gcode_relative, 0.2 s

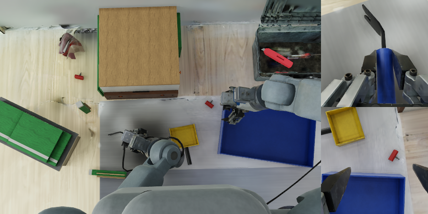R 330 -202 190, 3 34 -94, 100 -10 0, 84. L 257 156 61, 30 48 -82, 91 -39 10, 20. Camera 133 31 1330, 18 -1 -98, -3 -100 0

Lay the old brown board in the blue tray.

T1 G91 G1 X0.0 Y0.0 Z0.0 A0.0 B0.0 C0.0 S84.7
T2 G91 G1 X12.8 Y-8.8 Z16.7 A-8.1 B-1.4 C-1.2 S0.0
